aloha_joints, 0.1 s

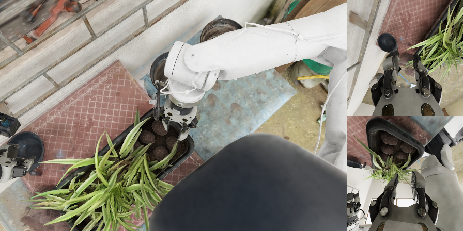R joints 13 -43 -8 -113 174 54 -60, 305 -82 256, -19 33 -93, -85 -52 -1, 34. L joints -39 -34 37 -93 -11 -26 -56, 474 265 302, 19 -28 -94, -82 -57 1, 34. Camera 191 12 1040, 18 -14 -97, -62 -79 0
[-0.683, -0.591, 0.652, -1.626, -0.196, -0.457, -0.977, 0.28, 0.228, -0.744, -0.138, -1.978, 3.032, 0.949, -1.048, 0.28]

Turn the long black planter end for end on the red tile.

done
